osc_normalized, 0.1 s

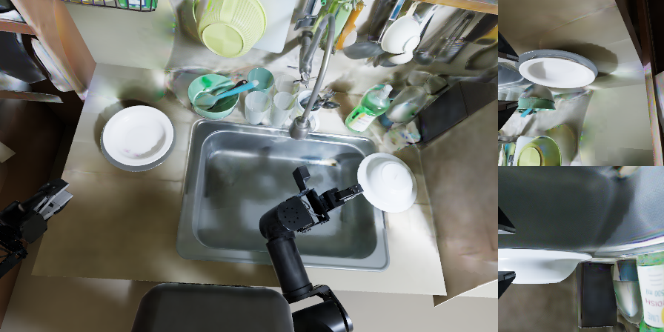R 448 -407 15, 45 -88 -14, 6 -13 99, 39. L 328 367 149, 86 -38 -34, 31 -13 94, 40. Camera 150 3 847, 38 -8 -92, 7 -99 12

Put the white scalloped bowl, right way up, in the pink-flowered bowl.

[0.000, 0.000, 0.000, 0.000, 0.000, 0.000, 0.25, -0.014, 0.005, 0.007, 0.000, 0.000, 0.000, 0.25]
